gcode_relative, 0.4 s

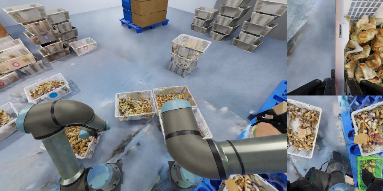R 111 -527 745, -6 19 -98, -94 -34 -1, 88. L 323 477 160, -21 5 -98, 23 97 0, 16. Camera -41 8 1238, 63 -1 -78, -3 -100 -1

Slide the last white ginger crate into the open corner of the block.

T1 G91 G1 X0.0 Y0.0 Z0.0 A0.0 B0.0 C0.0 S87.5
T2 G91 G1 X-2.4 Y-8.3 Z0.2 A0.0 B0.0 C0.0 S0.4
